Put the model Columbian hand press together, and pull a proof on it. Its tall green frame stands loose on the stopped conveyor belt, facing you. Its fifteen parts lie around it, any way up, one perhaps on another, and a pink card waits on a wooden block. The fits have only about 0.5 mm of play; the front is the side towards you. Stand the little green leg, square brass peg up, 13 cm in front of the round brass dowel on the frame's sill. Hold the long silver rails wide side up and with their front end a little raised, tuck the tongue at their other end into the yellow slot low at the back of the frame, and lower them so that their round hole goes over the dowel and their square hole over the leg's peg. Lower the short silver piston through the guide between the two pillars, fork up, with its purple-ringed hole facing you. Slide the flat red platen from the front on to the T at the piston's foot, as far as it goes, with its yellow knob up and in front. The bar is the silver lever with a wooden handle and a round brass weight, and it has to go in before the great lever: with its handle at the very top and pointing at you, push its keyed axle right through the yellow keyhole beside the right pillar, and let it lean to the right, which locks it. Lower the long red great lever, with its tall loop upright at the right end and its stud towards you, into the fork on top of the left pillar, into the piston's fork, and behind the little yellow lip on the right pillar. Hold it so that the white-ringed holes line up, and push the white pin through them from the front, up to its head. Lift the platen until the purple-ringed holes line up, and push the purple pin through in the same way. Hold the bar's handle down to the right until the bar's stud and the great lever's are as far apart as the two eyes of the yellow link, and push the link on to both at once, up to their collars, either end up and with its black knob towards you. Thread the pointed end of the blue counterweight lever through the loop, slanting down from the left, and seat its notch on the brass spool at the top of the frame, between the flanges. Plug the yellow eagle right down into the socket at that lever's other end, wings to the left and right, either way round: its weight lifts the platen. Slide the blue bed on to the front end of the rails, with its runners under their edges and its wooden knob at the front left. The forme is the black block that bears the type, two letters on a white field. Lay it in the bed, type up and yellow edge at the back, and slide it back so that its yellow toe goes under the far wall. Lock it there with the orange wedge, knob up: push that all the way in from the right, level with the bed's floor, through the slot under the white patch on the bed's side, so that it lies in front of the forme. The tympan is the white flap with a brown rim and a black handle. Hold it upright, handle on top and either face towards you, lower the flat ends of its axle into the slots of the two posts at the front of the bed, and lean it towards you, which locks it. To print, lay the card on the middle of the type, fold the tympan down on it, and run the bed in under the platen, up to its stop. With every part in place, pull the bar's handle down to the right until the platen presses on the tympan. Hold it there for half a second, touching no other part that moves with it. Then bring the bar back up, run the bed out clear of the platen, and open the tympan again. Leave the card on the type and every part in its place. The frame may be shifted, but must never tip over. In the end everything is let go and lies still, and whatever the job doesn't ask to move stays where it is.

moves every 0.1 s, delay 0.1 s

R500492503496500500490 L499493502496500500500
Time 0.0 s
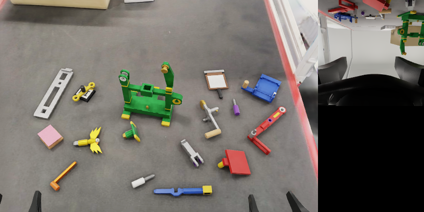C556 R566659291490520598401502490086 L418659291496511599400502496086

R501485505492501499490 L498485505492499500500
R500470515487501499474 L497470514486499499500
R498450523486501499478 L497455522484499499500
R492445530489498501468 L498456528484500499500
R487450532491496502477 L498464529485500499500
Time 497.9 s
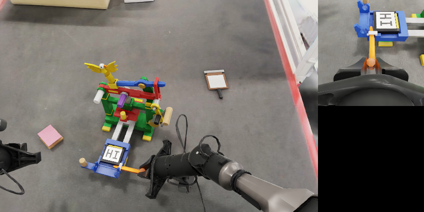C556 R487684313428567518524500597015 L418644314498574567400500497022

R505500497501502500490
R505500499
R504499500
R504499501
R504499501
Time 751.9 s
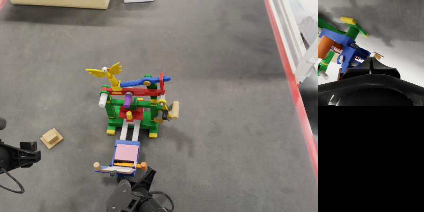C556 R472686310444548567450545426000 L418644314498574567400500496070

R504501507
R504500507
R504501507
R504501507
R504500506
R503501505
R502501503
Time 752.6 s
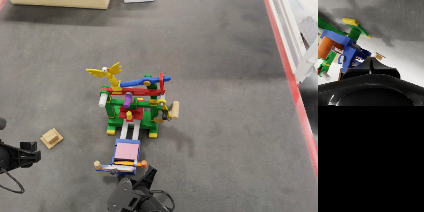C556 R473686311444547568449545427000 L418644314498574567400500496070

hold
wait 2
R503498494501500500500
R506495487
R512494480500500499500
R516495474498499498500
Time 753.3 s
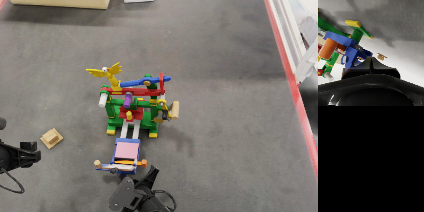C556 R475685310446547569446544428000 L418644314498574567400500496070

R523491485495501500518
R529489498491503501518
R528491504491503501510
R532493506489505502520
R534494505488505502520
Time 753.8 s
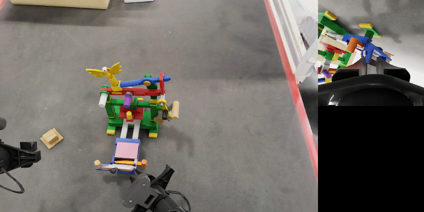C556 R485679310448549570440537429023 L418644314498574567400500496070

R535495504487505502509
R537496501486505503520
R538498498486505502520
R538500497486505502509
R540494501485507503514
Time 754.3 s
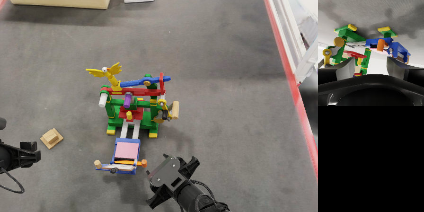C556 R502671315452555568427518434056 L418644314498574567400500496070

R542487506484508506514
R545481510484510505507
R547477514484512505500
R543481511487510502500
R538487506488510500500
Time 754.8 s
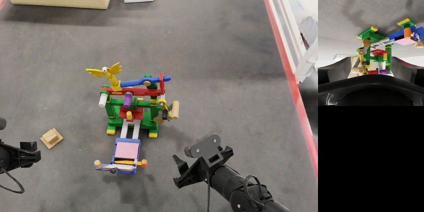C556 R523659322458560568415500447070 L418644314498574567400500496070

R534493503488509499500
R521500500490505498500
R523501498491505498500
R528500497490507498500
R534497498489510498500
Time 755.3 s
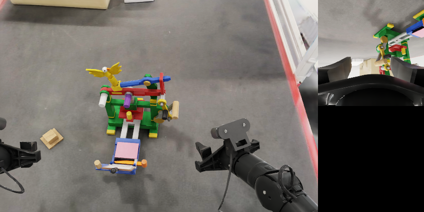C556 R535653324466565568409496458070 L418644314498574567400500496070

R537497495489511498500
R538499492490511497500
R538500490490512497500
R524505492491507498500
R524505490491508498500
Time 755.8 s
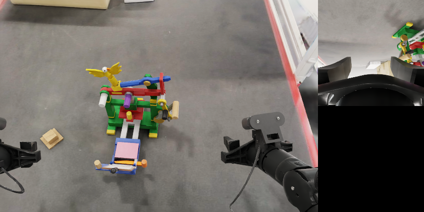C556 R553647322481570569403496477070 L418644314498574567400500496070

R527504488491509498500
R530503486491511498500
R523505488491508498500
R519507489491507499500
R516509489491506499500
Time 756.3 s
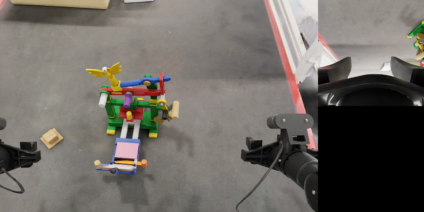C556 R564643319491573568401497490070 L418644314498574567400500496070

R514510490491506499500
R511510491492505499500
R508511493492503499500
R507511494492502500500
R505512494492502500500
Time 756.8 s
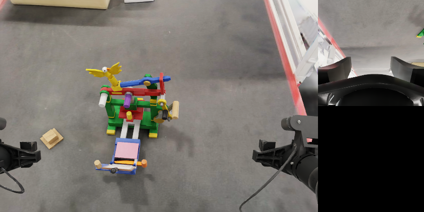C556 R571642315498575567400498500070 L418644314498574567400500496070

R504512494492502500500
R503512495493502500500
R504512495493501500500
R501512497493500500500
R499513498493499500500
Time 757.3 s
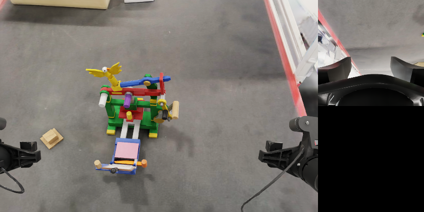C556 R574641314501575566400498505070 L418644314498574567400500496070

R496513498493498500500
R496514499493498500500
R495514499493498500500
R495513499493498500500
R496512499494498500500
R497510500495498500500
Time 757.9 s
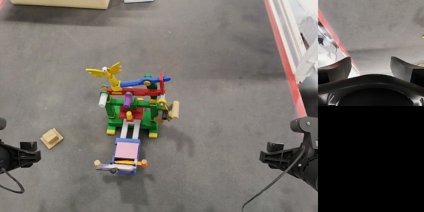C556 R574642313501577564400498505070 L418644314498574567400500496070

R497507501497499500500
R497504500
R498501500
hold
hold
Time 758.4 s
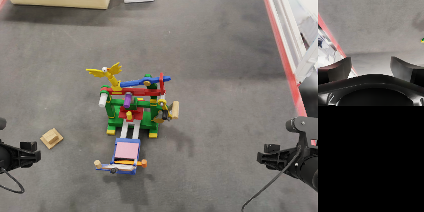C556 R573644313501579562400498503070 L418644314498574567400500496070

hold
hold
hold
hold
hold
hold
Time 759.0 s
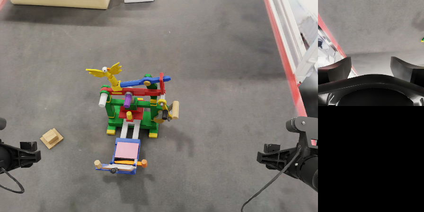C556 R573644313500579562400497504070 L418644314498574567400500496070

hold
hold
hold
hold
hold
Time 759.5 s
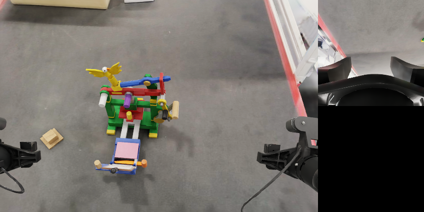C556 R573644313501579562400498504070 L418644314498574567400500496070

done
